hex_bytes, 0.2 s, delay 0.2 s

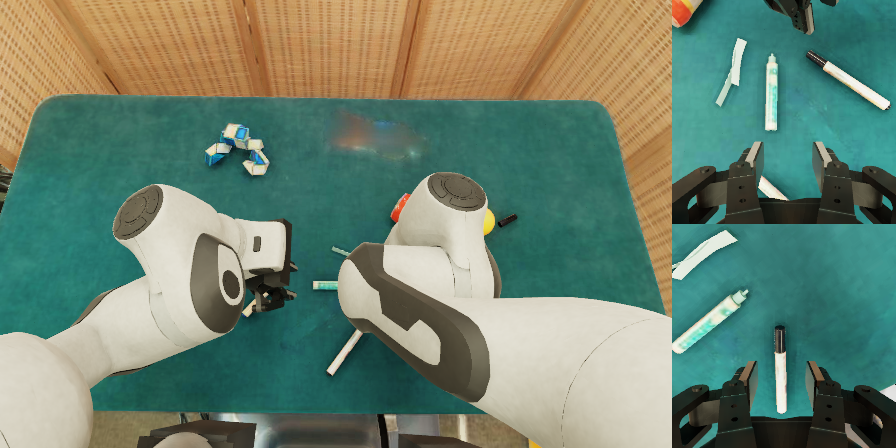R 88 751 148, -17 96 -21, 78 0 -62, 38. L -75 717 180, 40 92 0, 0 0 -100, 38. Camera 858, 1 93 37, 100 -1 0

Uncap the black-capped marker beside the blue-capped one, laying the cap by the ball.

7F07F384F8008008008E17FA80E7EE8008008008E5
